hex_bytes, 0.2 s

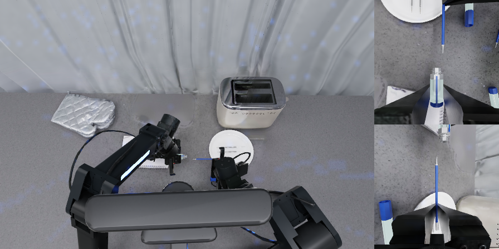R 91 840 285, -20 68 70, 3 -71 70, 3. L -45 824 296, 28 96 7, 5 6 -100, 18. Camera 929, -1 89 47, 100 2 0

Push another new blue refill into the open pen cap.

84182381B7BA80D7FBFFF800800800800800800FFF
